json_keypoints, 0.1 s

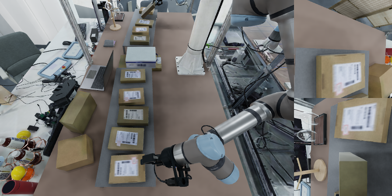R 365 -770 256, 69 -5 -72, -72 0 -69, 36. L 373 942 257, 63 5 -77, 77 7 63, 88. Camera 376 1055 918, 2 -58 -81, -100 -3 0
{"right": {"points": [281.9, -763.7, 342.9, 385.1, -769.7, 275.7, 344.3, -769.6, 236.7]}, "left": {"points": [297.3, 935.4, 350.2, 414.4, 945.4, 291.2, 331.4, 938.0, 223.2]}}

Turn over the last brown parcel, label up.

{"right": {"points": [284.8, -762.8, 389.2, 374.6, -764.8, 309.0, 360.8, -772.8, 296.4]}, "left": {"points": [297.3, 935.5, 350.0, 414.4, 945.4, 291.0, 331.3, 938.1, 223.0]}}
